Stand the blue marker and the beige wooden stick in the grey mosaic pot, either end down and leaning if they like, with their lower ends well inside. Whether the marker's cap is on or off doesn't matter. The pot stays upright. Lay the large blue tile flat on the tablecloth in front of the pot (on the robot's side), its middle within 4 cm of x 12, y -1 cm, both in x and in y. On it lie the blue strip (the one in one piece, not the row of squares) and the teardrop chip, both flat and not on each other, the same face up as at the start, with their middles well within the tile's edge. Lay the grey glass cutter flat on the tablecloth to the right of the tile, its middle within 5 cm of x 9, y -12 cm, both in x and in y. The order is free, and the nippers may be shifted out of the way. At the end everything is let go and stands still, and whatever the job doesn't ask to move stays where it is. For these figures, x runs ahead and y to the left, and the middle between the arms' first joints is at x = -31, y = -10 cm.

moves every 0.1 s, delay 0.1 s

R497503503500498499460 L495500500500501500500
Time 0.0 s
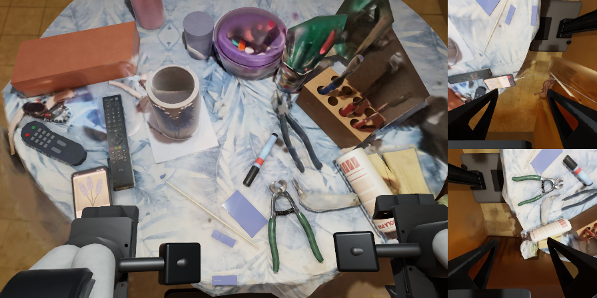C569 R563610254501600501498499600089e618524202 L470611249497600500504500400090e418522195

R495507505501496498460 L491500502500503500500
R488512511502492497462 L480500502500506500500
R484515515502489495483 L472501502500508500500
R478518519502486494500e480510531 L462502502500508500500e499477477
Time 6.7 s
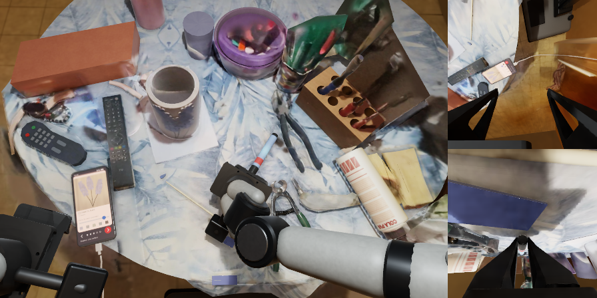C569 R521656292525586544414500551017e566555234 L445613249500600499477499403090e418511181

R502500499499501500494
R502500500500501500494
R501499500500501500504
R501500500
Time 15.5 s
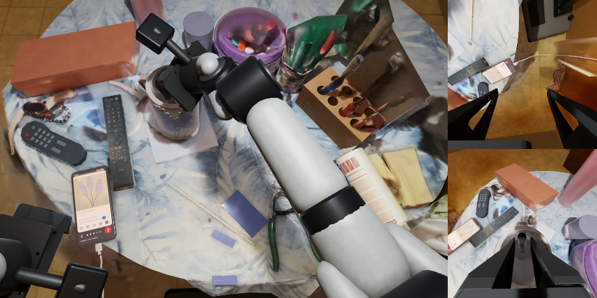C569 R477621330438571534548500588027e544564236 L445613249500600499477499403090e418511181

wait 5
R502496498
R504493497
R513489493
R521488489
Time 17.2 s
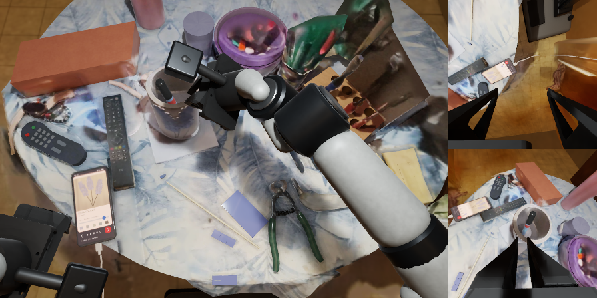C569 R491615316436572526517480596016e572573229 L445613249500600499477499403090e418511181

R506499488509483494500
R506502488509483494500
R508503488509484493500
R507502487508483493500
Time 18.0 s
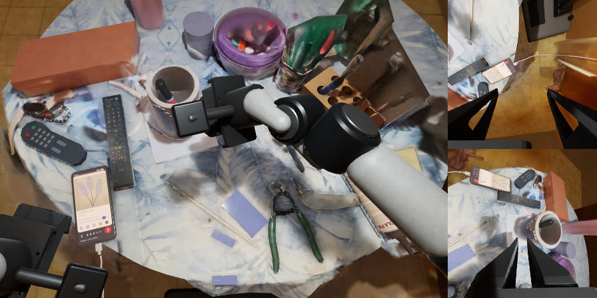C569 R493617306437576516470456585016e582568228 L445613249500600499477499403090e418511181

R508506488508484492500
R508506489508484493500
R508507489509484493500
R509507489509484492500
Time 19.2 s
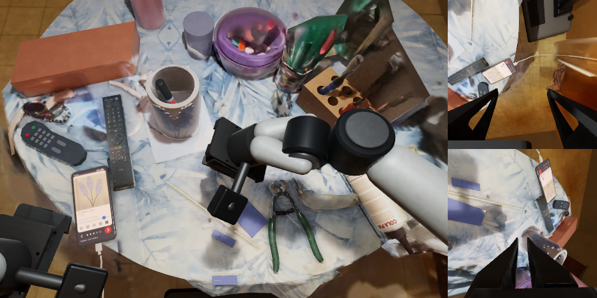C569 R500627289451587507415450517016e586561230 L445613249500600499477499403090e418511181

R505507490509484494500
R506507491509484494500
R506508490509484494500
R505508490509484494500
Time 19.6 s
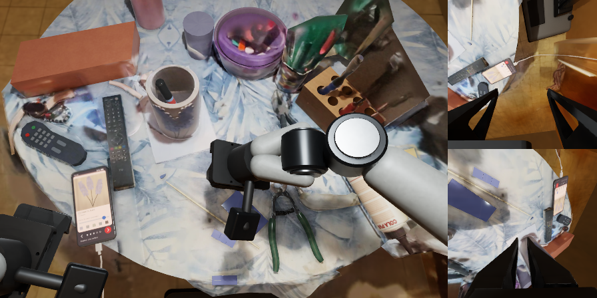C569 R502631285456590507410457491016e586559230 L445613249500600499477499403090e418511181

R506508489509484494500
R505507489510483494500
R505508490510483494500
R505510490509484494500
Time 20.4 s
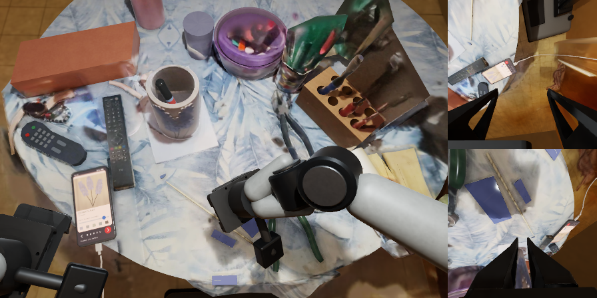C569 R505640275466593513421479443016e586558230 L445613249500600499477499403090e418511181

R504505495506490496500
R502503496505492497500
R503504497506491497500
R503505495505492497500
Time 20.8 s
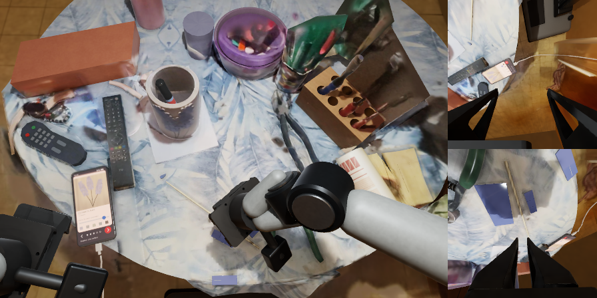C569 R507643272469594515430488430016e586558229 L445613249500600499477499403090e418511181

R503503497504494497500
R502501499504495498500
R501501500504495499500
R501501499503495499500
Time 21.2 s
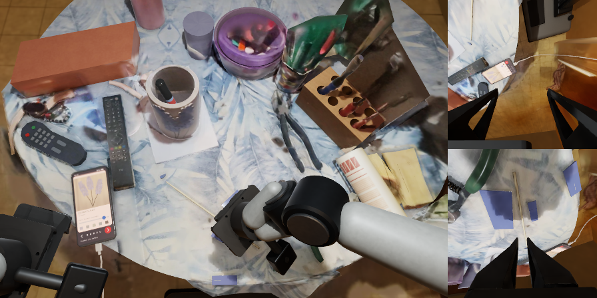C569 R508645270471594517435493424016e586557229 L445613249500600499477499403090e418511181

R502501499503495498500
R501501499503495498500
R500500500502497499500
R499498502
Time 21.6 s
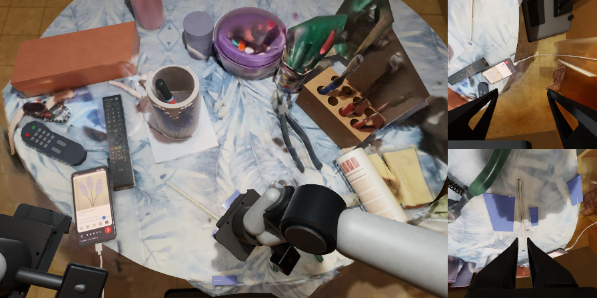C569 R509647269472595517440497420016e586557229 L445613249500600499477499403090e418511181

R499497503
R499497502
R499498502
R498498502
R499498502
R499498502
R499498502
R499498502
R499498502
R499498502
hold
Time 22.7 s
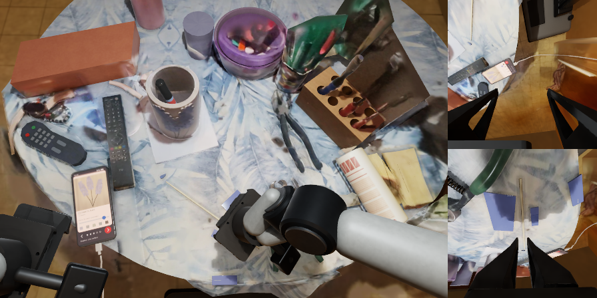C569 R509646269472594518440497420016e586556229 L445613249500600499477499403090e418511181

hold
hold
R500502498501498500500
R501503497503496499500
R501502498502497499500
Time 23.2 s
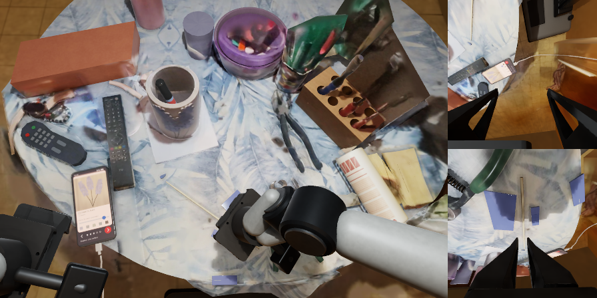C569 R509647269472594519442499418016e586556230 L445613249500600499477499403090e418511181

hold
hold
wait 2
R500503501
R500507500
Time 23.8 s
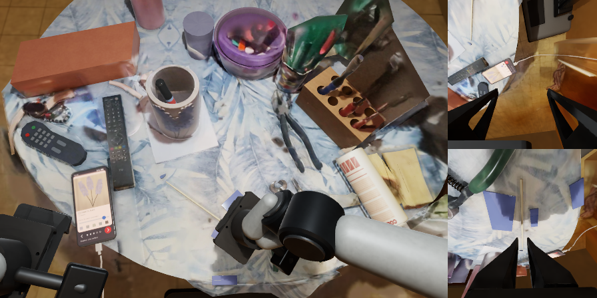C569 R509647269472594520443500418016e585556230 L445613249500600499477499403090e418511181

R499514500
R499518498
R498517495e491500503
R498513495e491496504
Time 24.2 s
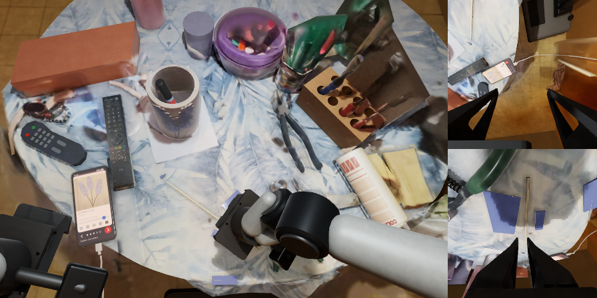C569 R509654268472594520443500418016e583557230 L445613249500600499477499403090e418511181

R498508500
R497505504
R498507500
R498505499
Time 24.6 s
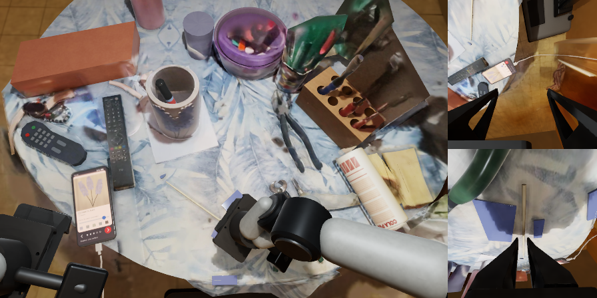C569 R508655270472594520443501418016e581557231 L445613249500600499477499403090e418511181

R498506497e494495504
R498507497e492494504
R500504499
R500500500
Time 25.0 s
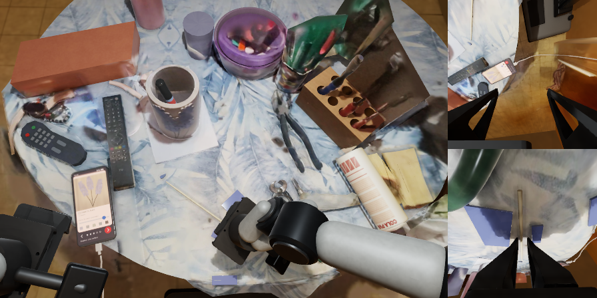C569 R508657269472594520443500418016e580556231 L445613249500600499477499403090e418511181

R500500500
hold
hold
hold
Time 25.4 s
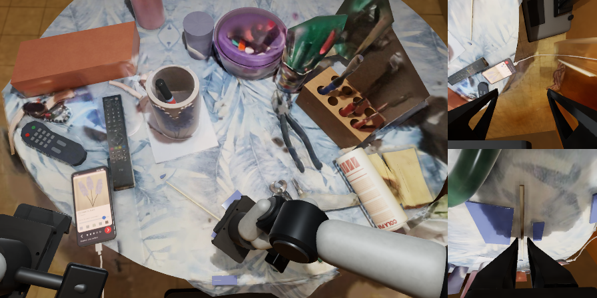C569 R508657269471594520443500418016e580556231 L445613249500600499477499403090e418511181

R501501499500500500494
R501501500500500500494
R501501500500500500492
R501501499500500500494
R500501499500500500495
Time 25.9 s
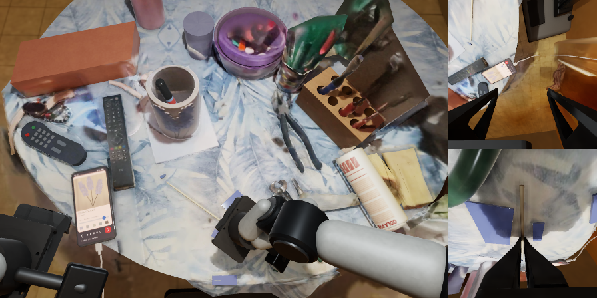C569 R508657269471594520443500418002e580556231 L445613249500600499477499403090e418511181

hold
hold
hold
R501501499499500499504
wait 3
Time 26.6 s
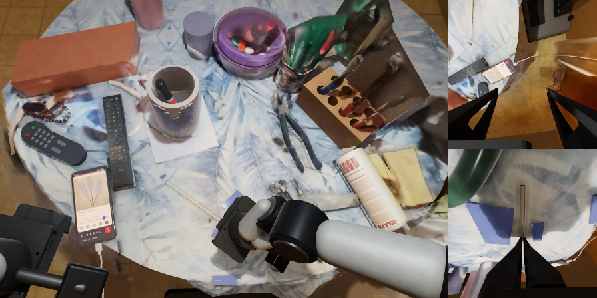C569 R508657269472594520444500417002e580556231 L445613249500600499477499403090e418511181

hold
R500496499
R500493499500500501504
R498486498498503502500
R497480498497506502500
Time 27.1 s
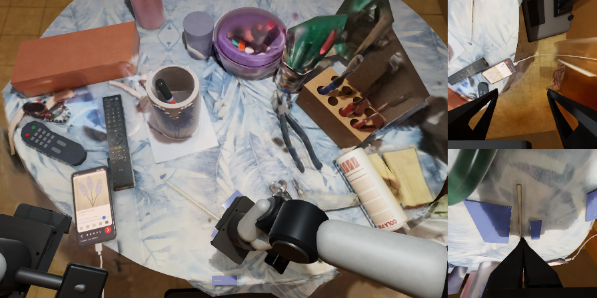C569 R507655267471594518442497418000e581556231 L445613249500600499477499403090e418511181

R494474498495509504500
R492472497493512505500
R493473495491514506500e509489500
R492475494490514506500e509490499
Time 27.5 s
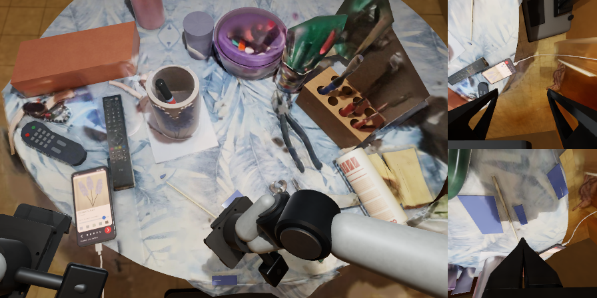C569 R503645264467594511431484430000e585553231 L445613249500600499477499403090e418511181

R491474498490515506500
R489473499491515507500
R489474498491515507500
R490475499490515507500
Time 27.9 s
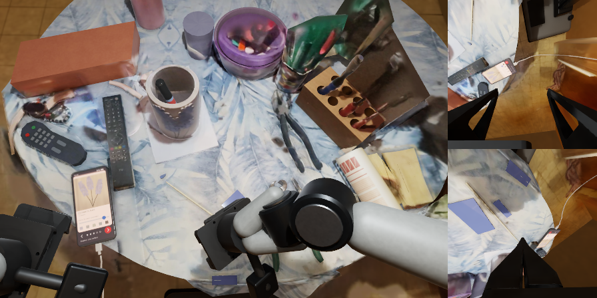C569 R498634262460591505420467449000e588551230 L445613249500600499477499403090e418511181

R490474501490515507500
R490474502490515506500
R490474503490515506500
R489474505490515507500
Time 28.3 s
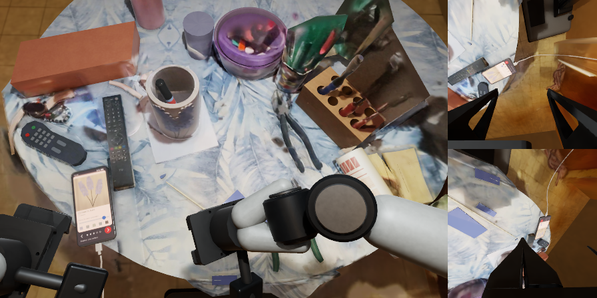C569 R493624261452587500416453474000e591549229 L445613249500600499477499403090e418511181

R490474506490515507500
R491475507490516506500
R491475508490515506500
R491476509490515506500
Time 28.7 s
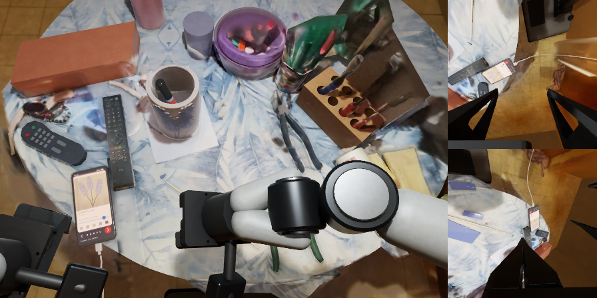C569 R488613264443582498418443500000e593548229 L445613249500600499477499403090e418511181

R491476511490515506500
R491476511489515507500
R492477512489515507500
R493479513489515506500
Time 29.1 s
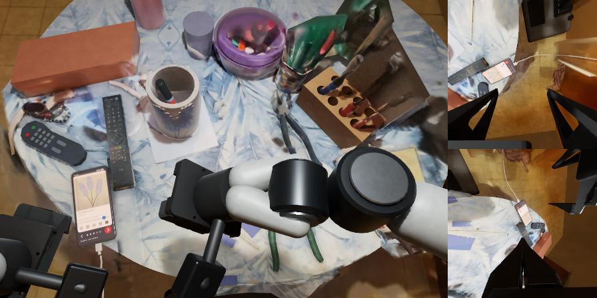C569 R484603269435576499427437527000e593548229 L445613249500600499477499403090e418511181

R493480514489515506500
R493479515489515507500
R493480516489515507500
R493480517489514507500
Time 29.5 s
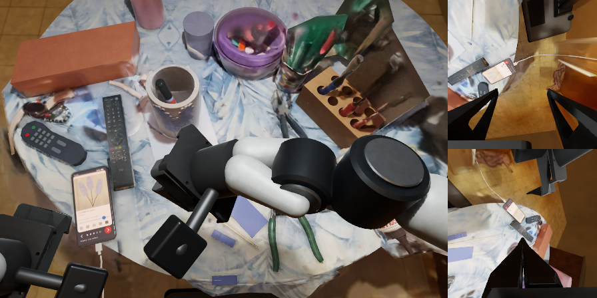C569 R481595276428570503442438552000e593549229 L445613249500600499477499403090e418511181

R492480518489514507500
R492481519489514507500
R493482520489514508500
R494483522490515508500
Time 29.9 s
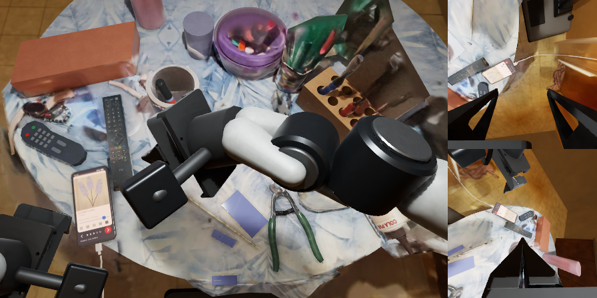C569 R478586285422562509463443574000e591551230 L445613249500600499477499403090e418511181

R495484524490515508500
R496486525489515507500
R497488527489515507500
R497488527489515508500
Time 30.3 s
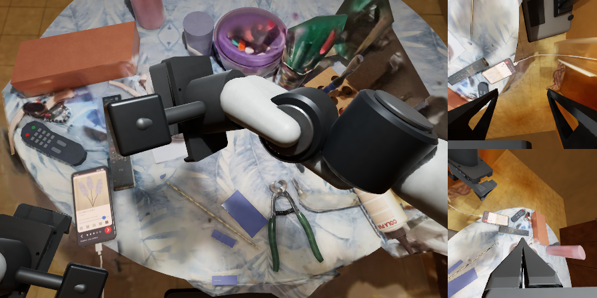C569 R477581294420557516483452586000e587554231 L445613249500600499477499403090e418511181

R498490528489515508500
R498491528489515507500
R499492529489515507500
R499492530489515508500
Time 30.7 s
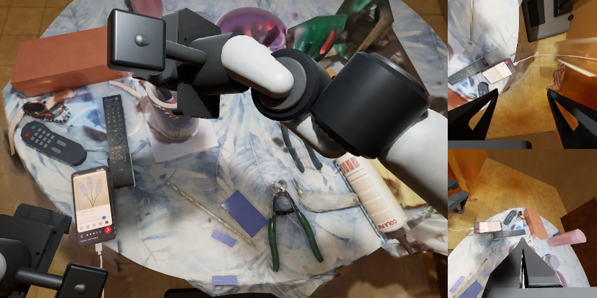C569 R477576308419552526510468594000e580557234 L445613249500600499477499403090e418511181

R501494531489515508500
R501496531489514508500
R501496529490513507500
R501497524491512506500
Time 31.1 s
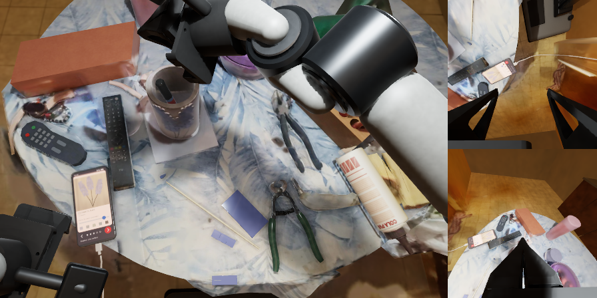C569 R478574320420549534529482594000e574558236 L445613249500600499477499403090e418511181

R500497519493509505500
R499499510496505503500
R501499509497504502500
R502498510496505502500
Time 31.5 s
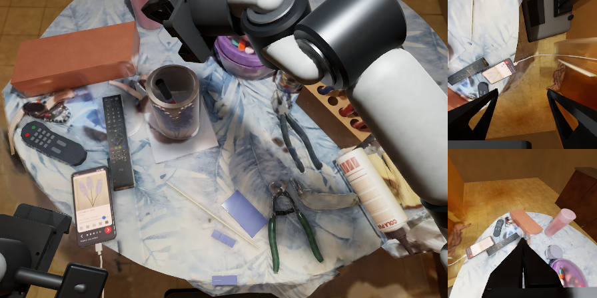C569 R478574326421547538538490592000e569558237 L445613249500600499477499403090e418511181

R502499511496505502500
R500498509498504502500
R500497507498503502500
R501497505498503501500
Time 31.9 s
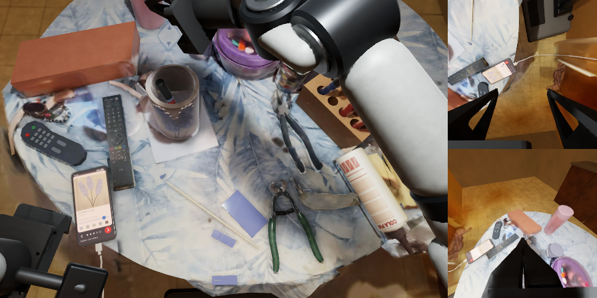C569 R479574330422547541544496590000e566558238 L445613249500600499477499403090e418511181

R501499505498503501500
R500497506
R501497506499502501500
R501496505499502501500
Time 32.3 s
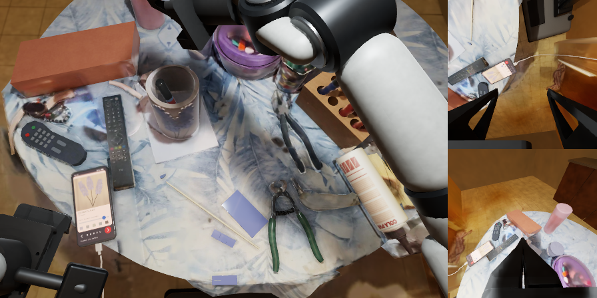C569 R479575332423547542547498588000e564558238 L445613249500600499477499403090e418511181

R500495504
R499496502
R500497501
R501497501
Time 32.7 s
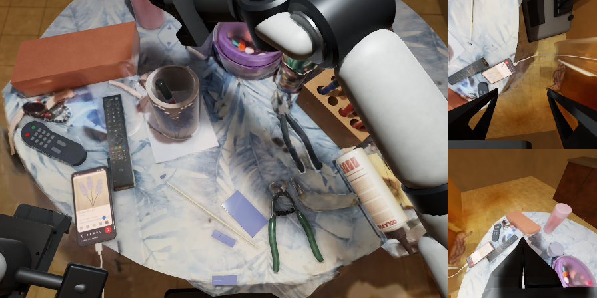C569 R479575332423547542547499588000e564557239 L445613249500600499477499403090e418511181

R501497501
R501497501
R501498502
R501498502
R501497501
R501496501
R501496501
R501497501
R501498502
R502503498499501498524
R502507494498501496524
R503518486496501493516
R504527480494501490500
R504520486495501493500
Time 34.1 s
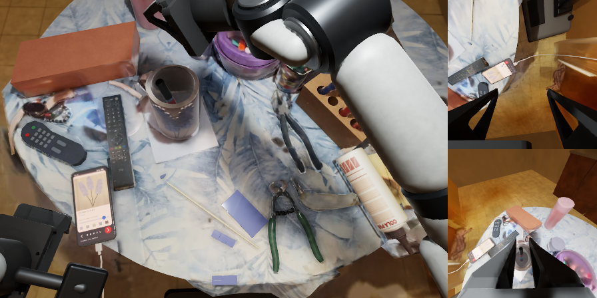C569 R480580327428556541548499588023e564558238 L445613249500600499477499403090e418511181

R505522487495502493500
R506527483494502490500
R504531477493501490500
R506531478493501490500
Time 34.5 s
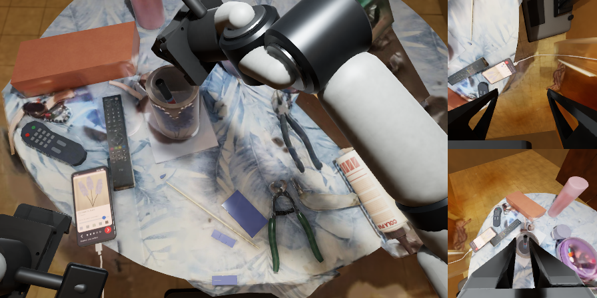C569 R482592320437569536550500587023e565559237 L445613249500600499477499403090e418511181

R507531479493502489500
R506531479493502489500
R504530478493501490500
R502529477493500490500
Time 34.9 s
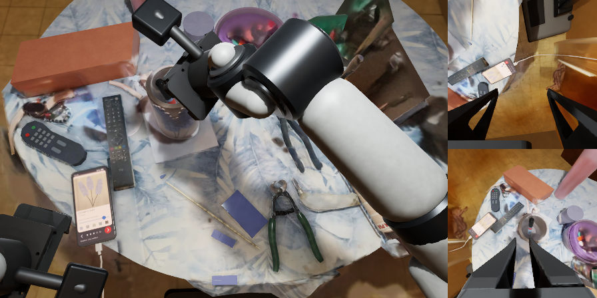C569 R485603313448580531552500585023e564561237 L445613249500600499477499403090e418511181

R502529478494501490500
R503530479493502489500
R504532477493501489500
R503529478494501490500
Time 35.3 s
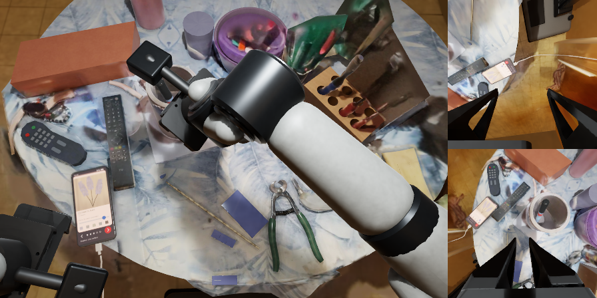C569 R486615304461589524553501585023e561563236 L445613249500600499477499403090e418511181

R504530479493501490500
R504531478493501489500e487499500
R504529478493501489500
R503527478493501489500
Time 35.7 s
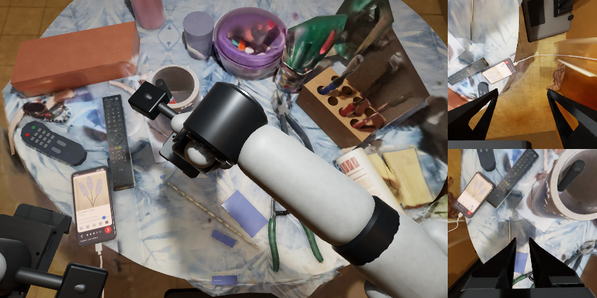C569 R488628294476596514555501583023e555564235 L445613249500600499477499403090e418511181

R503526480494501489500
R502526479494501490500
R501518486496500494500
R501513489497500495500
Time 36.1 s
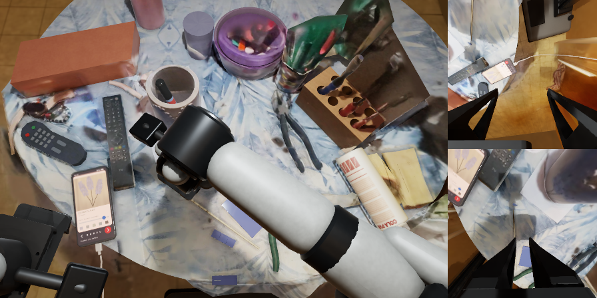C569 R490638288489599508557500582023e549564234 L445613249500600499477499403090e418511181

R501513489497500495500
R501514488497500495500e489492502
R501511491497500495500e490490502
R502506496499501496500
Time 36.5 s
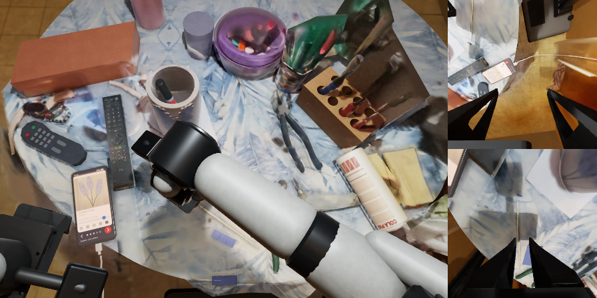C569 R492645283497600502557500582023e546564234 L445613249500600499477499403090e418511181

R498500499
R498502497499500499500e494491502
R501505495e493489503
R502502499500500497500
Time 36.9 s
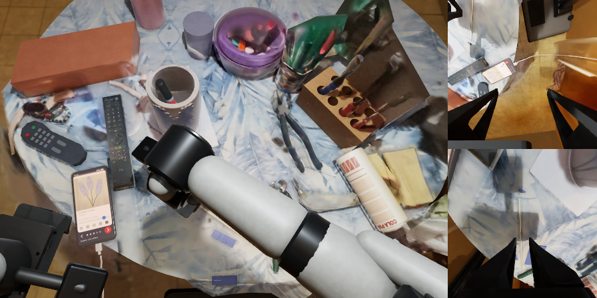C569 R492647281499600501558500581023e543562234 L445613249500600499477499403090e418511181

R501500502
R499502499500499498500
R501502499
hold
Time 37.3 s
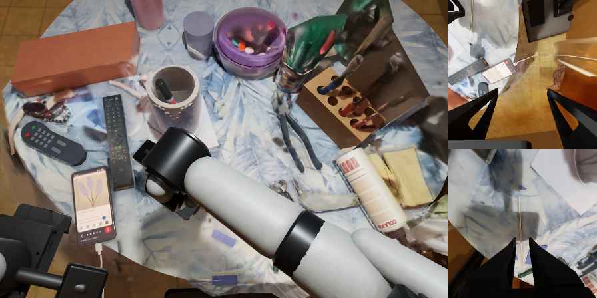C569 R492647281501600501558499582023e541560235 L445613249500600499477499403090e418511181

Re497495501
Re497495501
R501498503
R501498503
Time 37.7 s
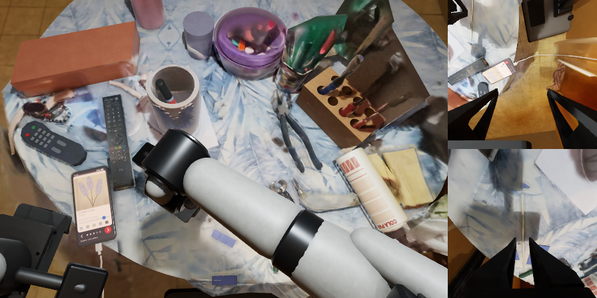C569 R491648280500600500558500582023e541559235 L445613249500600499477499403090e418511181

R500498502
R501498503
R500498502
R500498502
R500499502
R500499502
R500498502
R500498502
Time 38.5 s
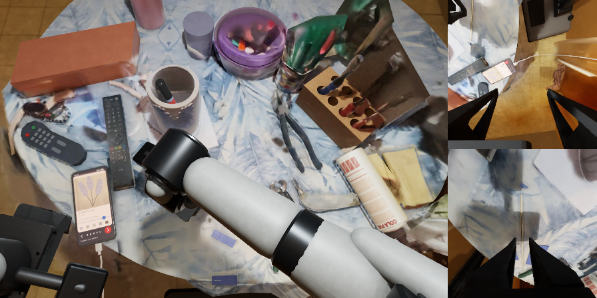C569 R492648280501600500558500582023e540559235 L445613249500600499477499403090e418511181

R500498501
R500498502
R501499502
R500498501
R500501502
R500505501
R499511500
R497514499
R497510497e487495498
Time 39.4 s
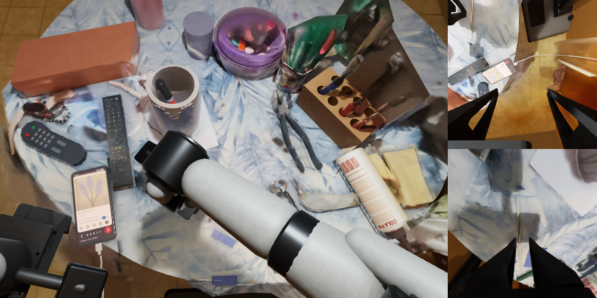C569 R492651282502600502557497582023e538558234 L445613249500600499477499403090e418511181

R496508497e489495498
R497506500
R496505501
R496503499
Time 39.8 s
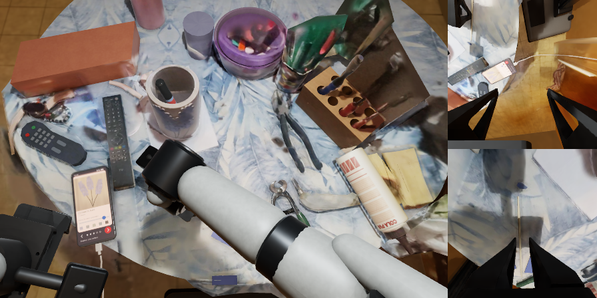C569 R492654282502600502557497582023e534557233 L445613249500600499477499403090e418511181

R497504498
R498505498
R498505498
R498505498
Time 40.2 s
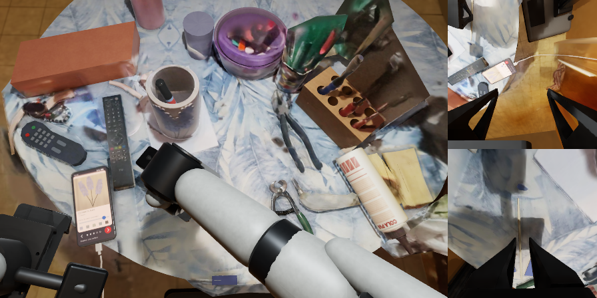C569 R492656281502600502557497582023e532557233 L445613249500600499477499403090e418511181

R498504498
R497504498e502508499
R498503499e503509499
R498502497
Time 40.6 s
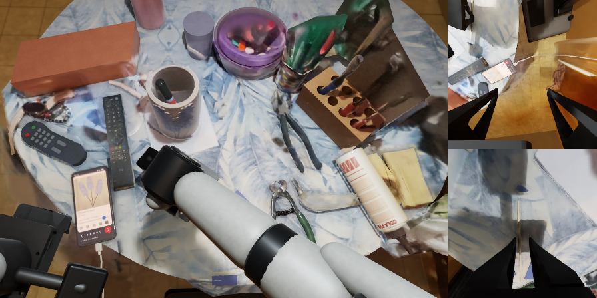C569 R491657282501600503557497582023e532558233 L445613249500600499477499403090e418511181

R501502498498500500494
R502501499499500500494
R500500498499500500488e502503500
R501499500500500500490
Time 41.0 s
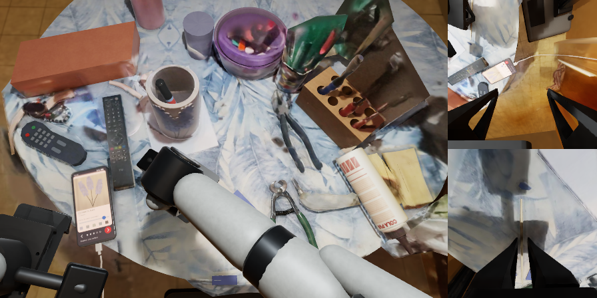C569 R490658281500600501557499582012e532559232 L445613249500600499477499403090e418511181

R502500501500500500493
R504502499500500499495
R502501500
R504502500
